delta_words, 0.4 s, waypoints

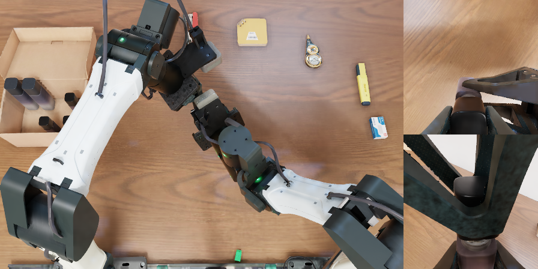R -4 732 327, -45 23 86, 85 -20 49, 24. L -18 687 330, 47 87 14, 54 -16 -83, 26. Camera 886, 0 95 33, 100 0 0

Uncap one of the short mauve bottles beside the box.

R right 4 down 31 away 6 tipnear 1 cw 1 tipright 1 close 24 L left 15 up 28 away 8 tipaway 1 tipleft 1 close 26
